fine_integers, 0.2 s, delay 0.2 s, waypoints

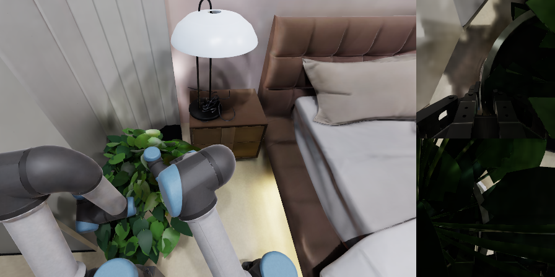R 476 243 191, 3 14 -99, 41 -90 -11, 13. L 379 460 190, 27 2 -96, 41 -91 10, 13. Camera -105 -23 1187, 68 -3 -73, -4 -100 0
47552,24331,19147,-29465,-6323,-901,1299,37936,46028,19046,29979,6716,4156,1298

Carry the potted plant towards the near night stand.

47779,24255,19634,-29533,-6344,-888,0,37905,45994,19039,29892,6756,4218,0
